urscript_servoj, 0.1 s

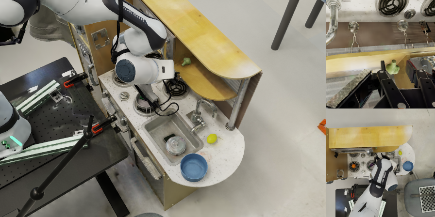R joints -3 25 -10 -122 108 153 -119, 644 -106 353, 67 26 -70, -22 96 16, 40. Camera 191 -794 1363, 28 46 -84, 86 -51 0
servoj([-0.0483, 0.4322, -0.1701, -2.1281, 1.8800, 2.6769, -2.0766])
rq_move(141)

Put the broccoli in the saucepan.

servoj([-0.0906, 0.4709, -0.1727, -2.0997, 1.9521, 2.5437, -2.2911])
rq_move(140)
